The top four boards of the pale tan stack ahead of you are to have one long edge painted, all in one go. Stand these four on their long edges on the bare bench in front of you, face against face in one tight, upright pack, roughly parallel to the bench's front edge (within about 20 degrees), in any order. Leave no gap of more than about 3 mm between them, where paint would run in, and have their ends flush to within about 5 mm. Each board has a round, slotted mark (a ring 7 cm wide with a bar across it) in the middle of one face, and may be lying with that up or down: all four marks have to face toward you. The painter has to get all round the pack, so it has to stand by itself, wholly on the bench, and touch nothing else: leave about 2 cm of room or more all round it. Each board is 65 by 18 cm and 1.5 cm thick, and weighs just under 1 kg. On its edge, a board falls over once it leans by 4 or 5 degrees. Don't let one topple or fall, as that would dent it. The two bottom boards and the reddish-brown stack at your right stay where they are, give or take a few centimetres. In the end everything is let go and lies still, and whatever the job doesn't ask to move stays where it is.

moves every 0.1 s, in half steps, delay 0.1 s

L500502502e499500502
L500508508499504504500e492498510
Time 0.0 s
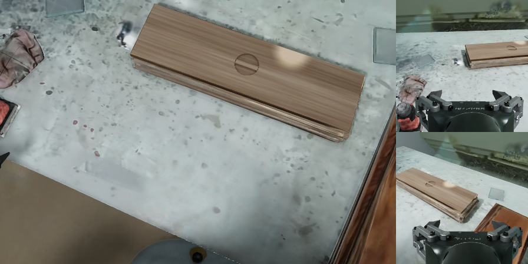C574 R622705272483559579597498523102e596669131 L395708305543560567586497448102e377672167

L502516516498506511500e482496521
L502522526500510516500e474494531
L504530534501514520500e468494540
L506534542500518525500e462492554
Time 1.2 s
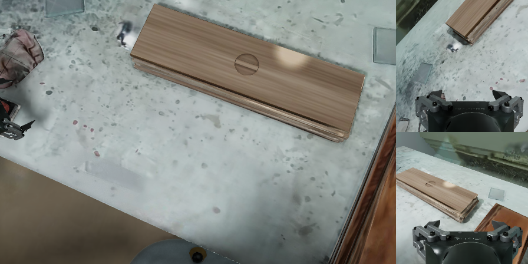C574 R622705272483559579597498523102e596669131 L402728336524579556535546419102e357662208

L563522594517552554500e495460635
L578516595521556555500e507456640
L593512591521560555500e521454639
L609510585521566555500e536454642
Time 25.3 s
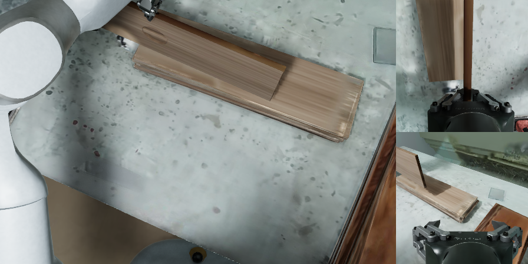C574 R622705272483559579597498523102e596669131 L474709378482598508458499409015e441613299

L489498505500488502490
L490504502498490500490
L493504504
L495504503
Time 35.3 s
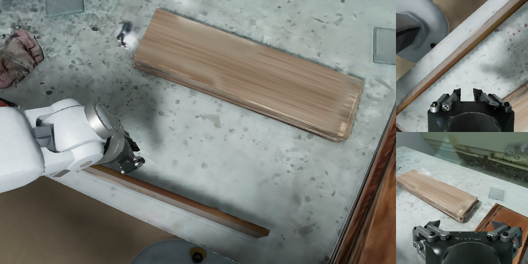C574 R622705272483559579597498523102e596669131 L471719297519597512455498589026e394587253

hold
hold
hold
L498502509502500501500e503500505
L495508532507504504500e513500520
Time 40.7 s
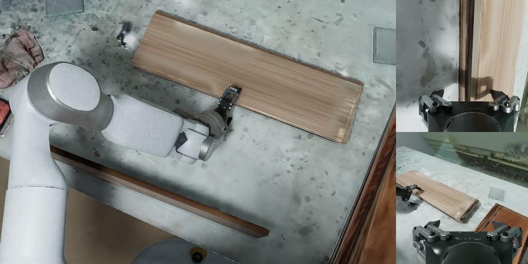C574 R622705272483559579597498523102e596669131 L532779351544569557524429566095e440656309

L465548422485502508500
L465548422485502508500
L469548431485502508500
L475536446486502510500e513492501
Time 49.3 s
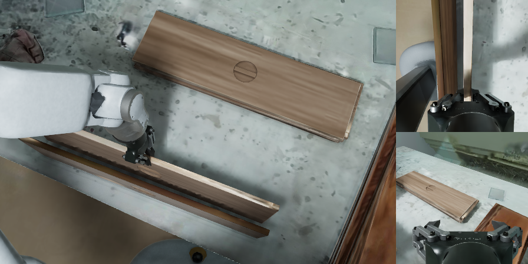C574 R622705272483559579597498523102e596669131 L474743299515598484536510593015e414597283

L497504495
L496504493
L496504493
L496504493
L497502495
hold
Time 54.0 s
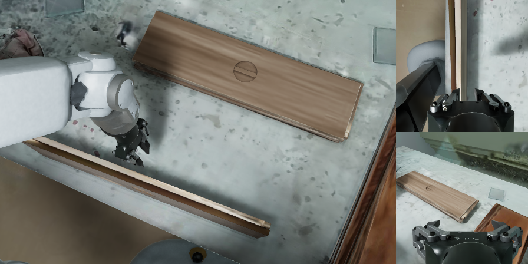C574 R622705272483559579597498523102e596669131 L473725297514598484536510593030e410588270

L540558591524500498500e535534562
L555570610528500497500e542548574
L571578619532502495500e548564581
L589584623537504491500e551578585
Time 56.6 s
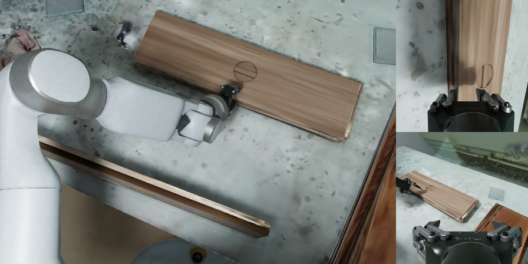C574 R622705272483559579597498523102e596669131 L532769353541575551528436572041e439643308

L499528504498504500529
L501528504498504500519
L500524510500502500512e500526502
L503524512e500528502
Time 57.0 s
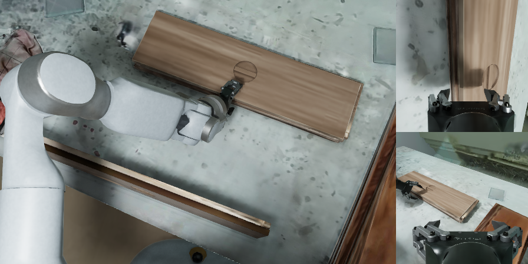C574 R622705272483559579597498523102e596669131 L532774354543576549530437571073e440647309

L503522512
L502520510
L501520496
L495520487
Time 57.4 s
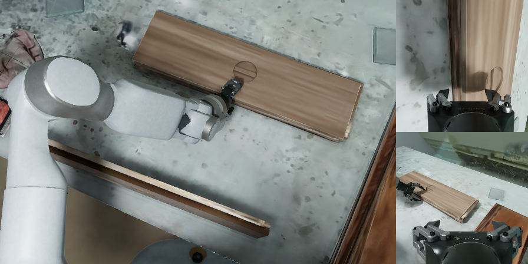C574 R622705272483559579597498523102e596669131 L532778356543576550530437571075e441651309

L492522483
L491522480
L488526474
L486532466
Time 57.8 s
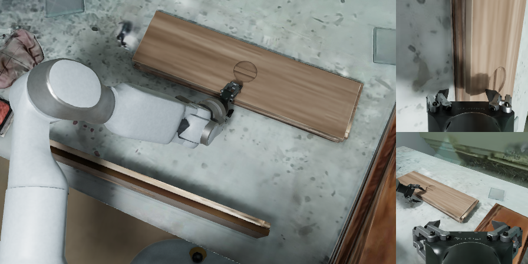C574 R622705272483559579597498523102e596669131 L532780355544574551529435570076e441653309

L483538461
L479542454493500504500
L477544446493500506500
L473546439491502506500
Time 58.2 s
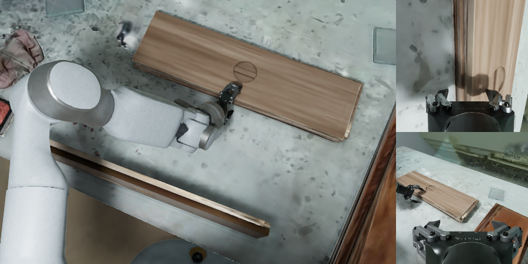C574 R622705272483559579597498523102e596669131 L532780355544572554527432568078e440655309

L472546433489502505500
L471548429487502505500
L468548427487502507500
L468548425487502507507e504504499
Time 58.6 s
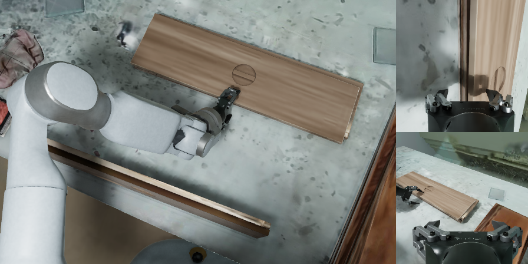C574 R622705272483559579597498523102e596669131 L531780351545571555527431567079e439656309

L467548423487502507500e504504501
L466546424488502509500
L469546431485502508500
L474536442485502508500
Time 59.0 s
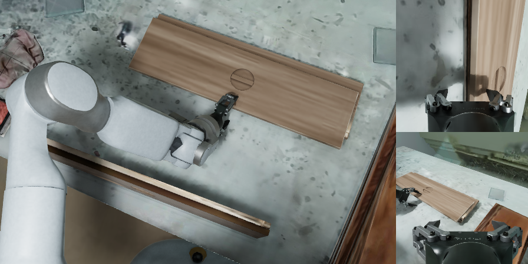C574 R622705272483559579597498523102e596669131 L529780347545570555526431567080e439655309

L476526450485502508500
L481510465487502507500
L490494484489502507500
L494488493493500504500e506472501
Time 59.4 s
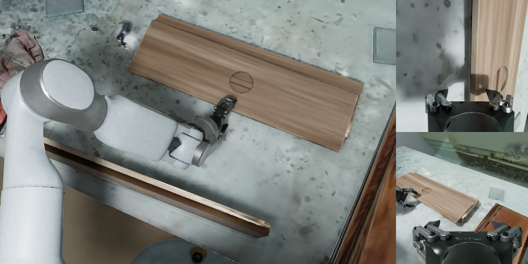C574 R622705272483559579597498523102e596669131 L528780344544574551529435570079e438652309

L500484502
L505488503
L502494501
hold
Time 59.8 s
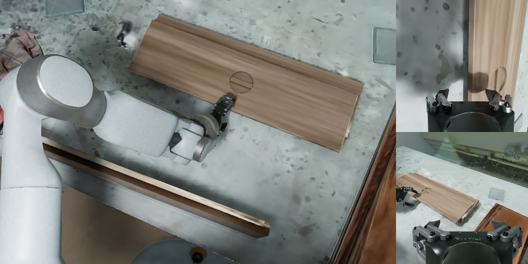C574 R622705272483559579597498523102e596669131 L527778344542576550529436571076e439648309

hold
L503500503502502500507
L504500507504500499500
L508498517507500496504
L511500520509500496500
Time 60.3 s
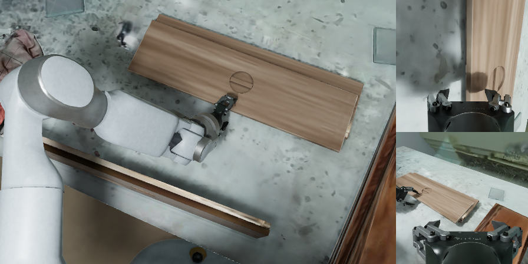C574 R622705272483559579597498523102e596669131 L528777345543574551529435570073e439649309

L512500524509500496490
L512500524510500498494
L510498526511500495493
L512500524511500495500
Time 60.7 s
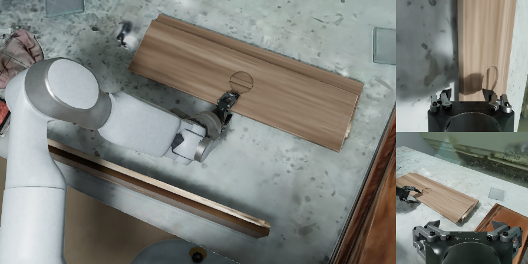C574 R622705272483559579597498523102e596669131 L531777350545569556527429565064e440652309

L507502519508500498495
L506500515506500499500
L502498508504500499488
L498500499500500500489
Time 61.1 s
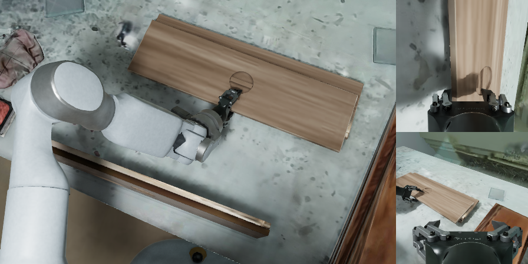C574 R622705272483559579597498523102e596669131 L532777353547565559526426562058e441654309

L498490499500500500477
L500480498502500500482
L500462500502500500475
L500452502500500500478
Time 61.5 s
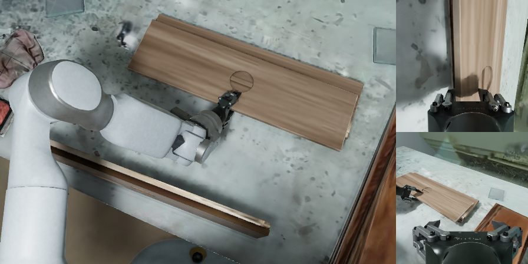C574 R622705272483559579597498523102e596669131 L532775352547565559526426561045e440652309

L504440509500500498472
L507436513501500498476
L511434520502500500474
L512436524502500500478
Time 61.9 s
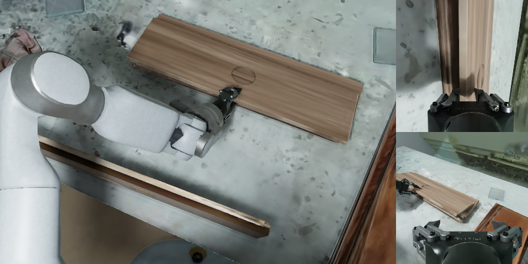C574 R622705272483559579597498523102e596669131 L532764353547566559526426562030e438644308

L516438531502500500479
L517440535500500500482
L516448539490500502479e492464494
L516452541483500506482e496464493
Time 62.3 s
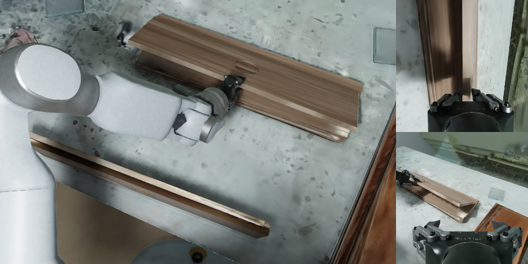C574 R622705272483559579597498523102e596669131 L535753358546568558527428564019e438635307

L518454543478498509482
L517456545474498510483
L514454540472500511490
L511450537472500513490
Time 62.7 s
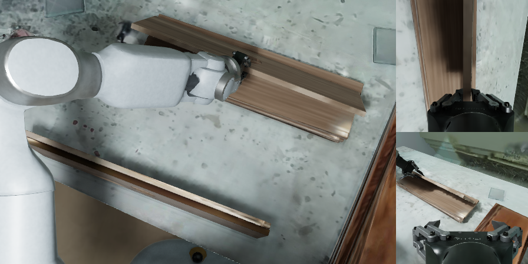C574 R622705272483559579597498523102e596669131 L537746364540581543532444576017e440628305

L502442526472498513490e516486496
L492438518474498510490e505494497
L473436506471498507487
L463422511475498506487
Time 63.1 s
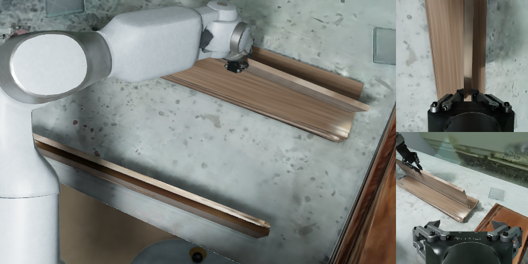C574 R622705272483559579597498523102e596669131 L535739363530593520538469587015e444624304

L471426515482498504487
L477442518488498503490
L491466512494498501490e492504502
L503480514e490508502
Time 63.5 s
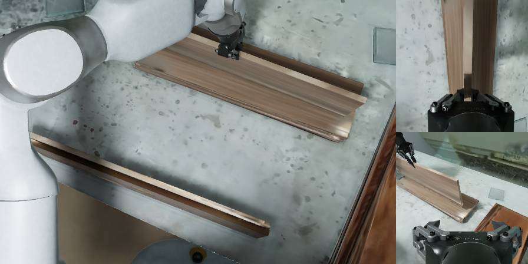C574 R622705272483559579597498523102e596669131 L528730363526596506539484591015e444621303

L509486512
L506488509
L504486509
L504486509
L502488510
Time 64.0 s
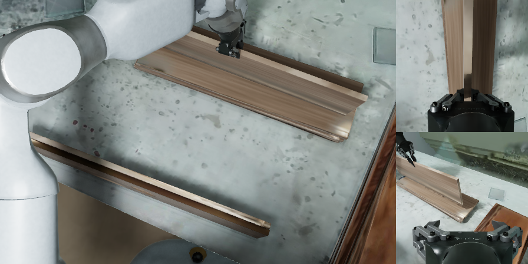C574 R622705272483559579597498523102e596669131 L529729363526596506538484591015e443622304

L502492508
L501494504
hold
hold
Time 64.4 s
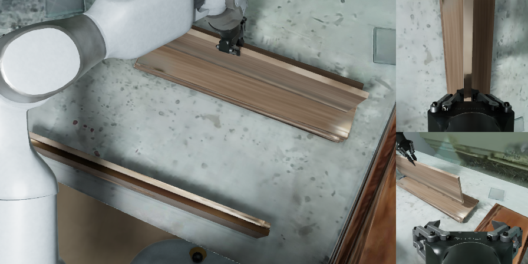C574 R622705272483559579597498523102e596669131 L529728364526596507538483591015e443622303

hold
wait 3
L496500501500494498490
L493500504500488498490
L487500505497480497490
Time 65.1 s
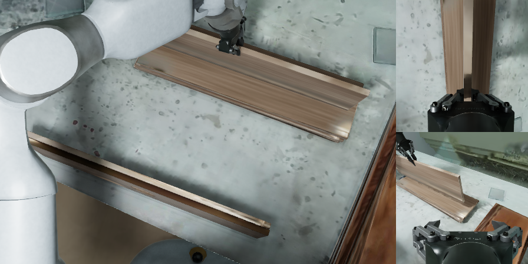C574 R622705272483559579597498523102e596669131 L529727365527596508535483592015e442622303

L484500504497474497490
L481500505497468495490
L478502503497464495490e461510501
L480502503497464495490
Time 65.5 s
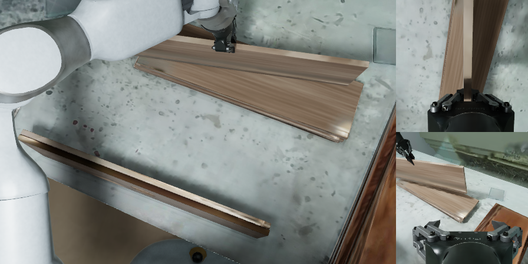C574 R622705272483559579597498523102e596669131 L525727367528595513514483598015e437623303

L482506500497464495490
L481506498497464495490
L479504499497464495490e484490494
L482504500495466495490e492482492
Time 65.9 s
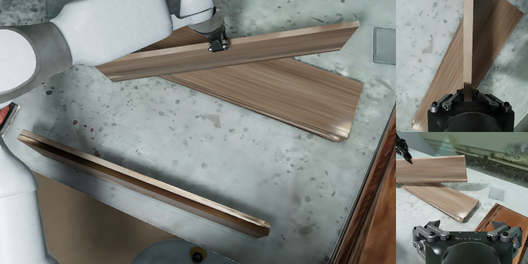C574 R622705272483559579597498523102e596669131 L520727369527594519484485598015e429625303

L478502503497466497490
L475502508499464496490
L476502504497464495490e504470489
L479500505497466497490e506472490
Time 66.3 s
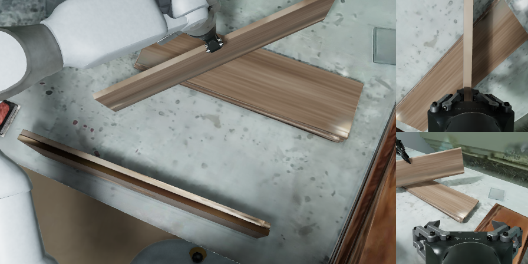C574 R622705272483559579597498523102e596669131 L515727370525594523457489590015e427622302

L477502507499466496490
L475502508499464496490
L477502506497464495490e512472489
L483502506497464495490e524462488
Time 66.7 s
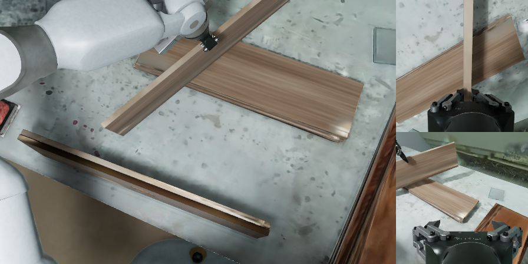C574 R622705272483559579597498523102e596669131 L510727372521594528434493575015e427618300

L478498511499464496490
L472500513499464496490
L473502508497464497490e515482494
L478502509495464497490e521482495
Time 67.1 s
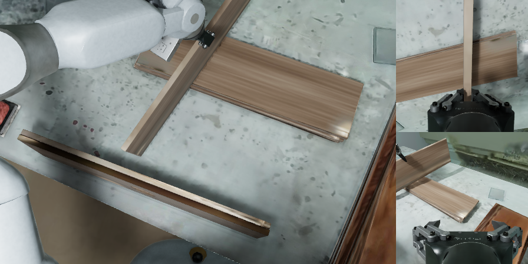C574 R622705272483559579597498523102e596669131 L505727373517594531416497554015e429614299

L476498512496464499490
L475498516498462499490
L474496519498462499490
L477494516497462497490
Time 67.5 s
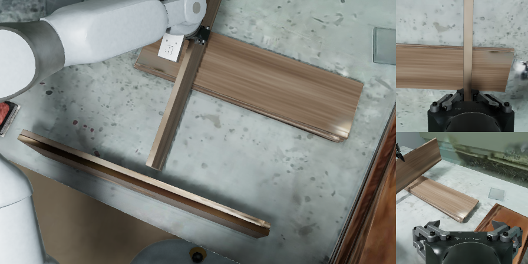C574 R622705272483559579597498523102e596669131 L500728374509595530404500529015e432612298

L477490516497462497490
L475488516498462499490
L475488516498462499490e493514506
L475486516500464498490e492516508
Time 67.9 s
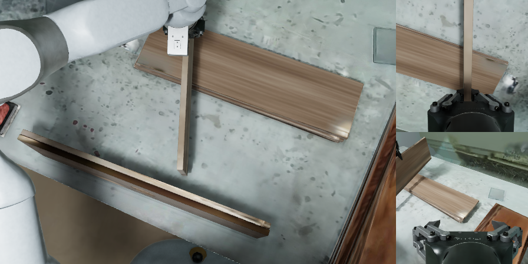C574 R622705272483559579597498523102e596669131 L495726375503596529400502501015e434612298

L478490513497462497490
L478490513497462497490
L479490515498462499490
L477490516498462499490
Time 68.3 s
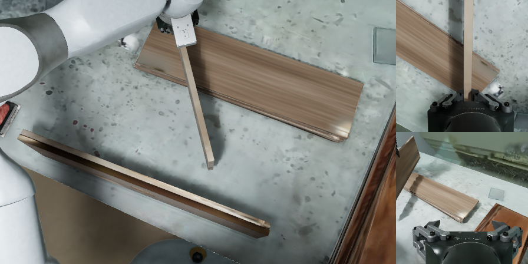C574 R622705272483559579597498523102e596669131 L490723377496597526404504473015e433614299

L478492513498462499490e500522510
L477490514498462499490e498524511
L478492513497462497490
L487494513500478498490
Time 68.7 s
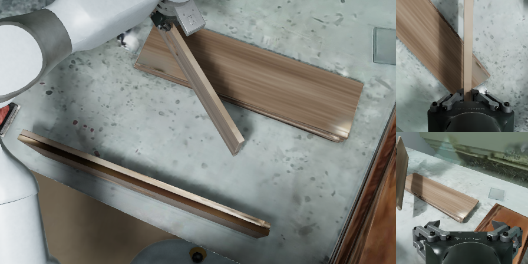C574 R622705272483559579597498523102e596669131 L485721378491597521415503448015e434617301

L486494511500480500490
L487496507498474500490
L486496510498476500490
L486496511500478500490
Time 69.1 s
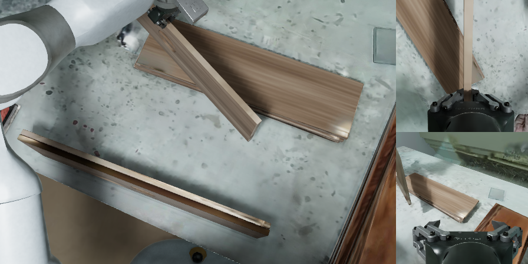C574 R622705272483559579597498523102e596669131 L482720379488598518425502433015e435618301

L486496510500478500490
L486496510498480500490
L490498509498484500490
L490498511500484500490
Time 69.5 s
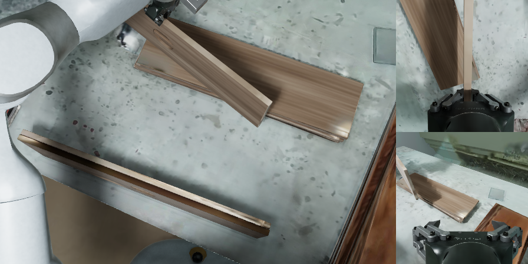C574 R622705272483559579597498523102e596669131 L479719380485598514436501423015e437619302

L490498509500484500490
L489498507500486502490
L491498506500486502490
L491500506500486500490
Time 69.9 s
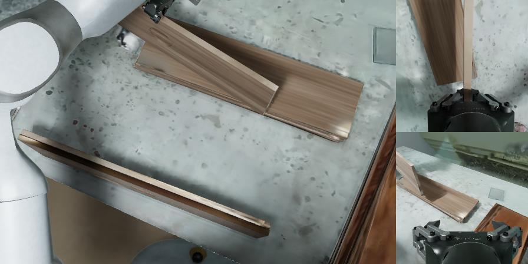C574 R622705272483559579597498523102e596669131 L478717381484598512445501417015e438620302

L489502507500490500490
L489500507500490502490e514496499
L489500505499488502490e518496500
L488496509500488502490
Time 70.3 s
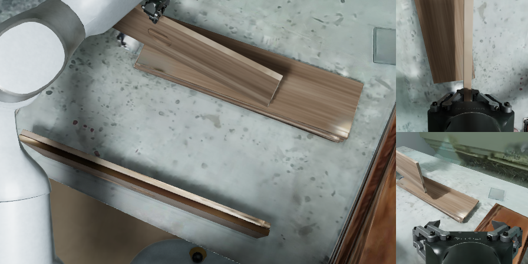C574 R622705272483559579597498523102e596669131 L477717380483598509452500412015e440620303

L486494511502486501490
L487500507500488502490
L489502505499490502490
L491500506500488502490
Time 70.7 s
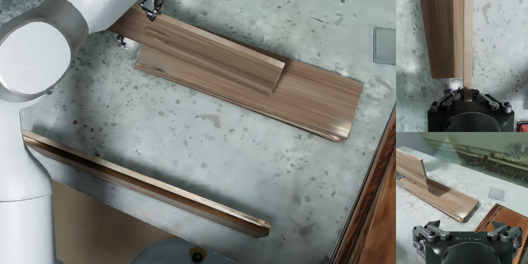C574 R622705272483559579597498523102e596669131 L475716381482598507459499409015e441621303

L490500509500490502490
L493502506
L495504503
L497504503
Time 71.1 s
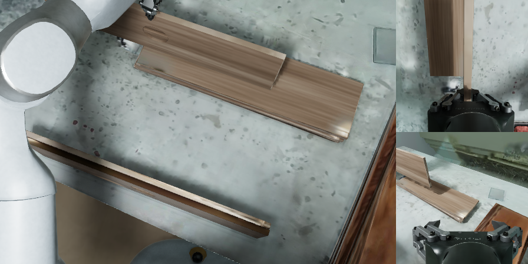C574 R622705272483559579597498523102e596669131 L474716382482598506464499407015e443622303

L497504503
L497504503
hold
hold
hold
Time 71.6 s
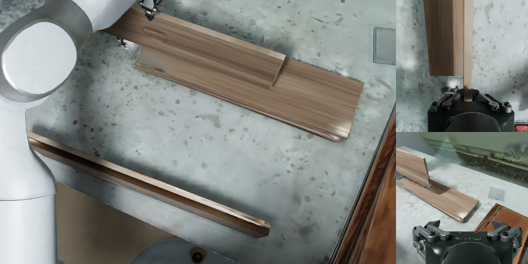C574 R622705272483559579597498523102e596669131 L474716382481598506464499407015e443621303

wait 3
L505502497e498496499
L522506487501504498490e499490496
L540514470501508494490e498478492
L555520448498510492490e501470487
L560528430497510495490e503464485
L561538410497510495490e504460481
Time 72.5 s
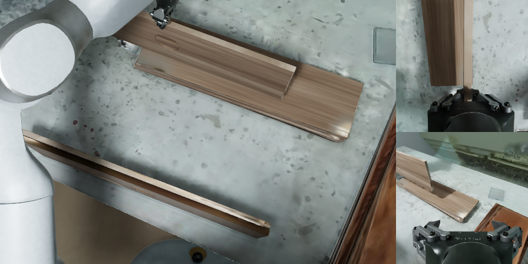C574 R622705272483559579597498523102e596669131 L483720376486599507460501408015e443617301

L554544389495510495490e503454477
L534548373493508497490e502450473
L512550361492504500490e503450470
L492550352491502504490e503450469
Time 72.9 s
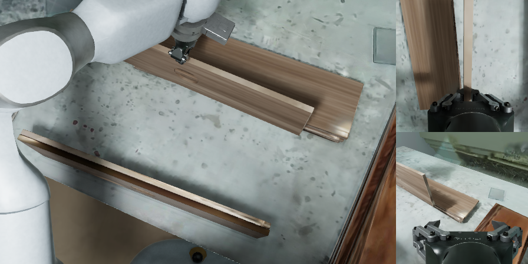C574 R622705272483559579597498523102e596669131 L493728355491599506456501410015e444608297

L470548349492498508490e503452469
L452544349492496510490e500456467
L435538355490494511490e498458467
L427530367491494512490e501462469
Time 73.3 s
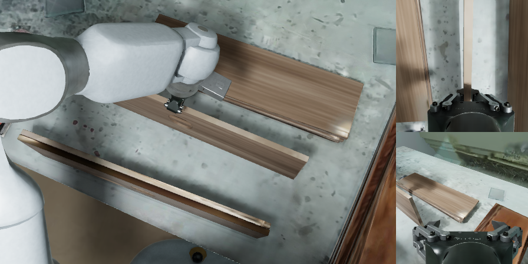C574 R622705272483559579597498523102e596669131 L487737327487599501459496409015e444599290

L425522382493494514490e500468473
L433516401496494511490e498474476
L445510423496496509490e500480482
L463504449496498507490e500488490
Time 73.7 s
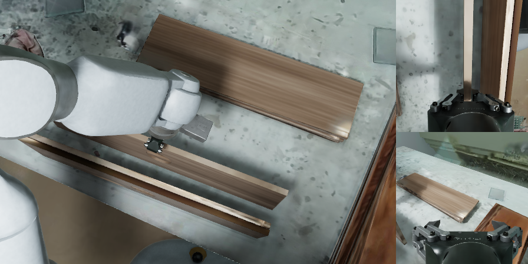C574 R622705272483559579597498523102e596669131 L475741307480598498464490407015e444593285

L482502477e499496496
L494500491
L497500495
L496502493
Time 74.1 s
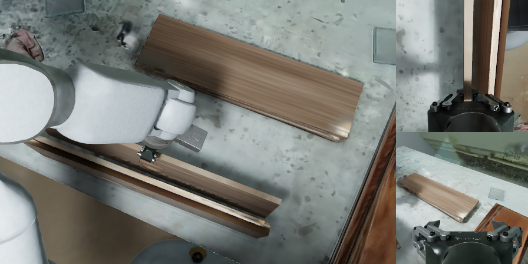C574 R622705272483559579597498523102e596669131 L472741303478597497464489407015e444591284

L496502493
L496502493
L496502493
L499500494
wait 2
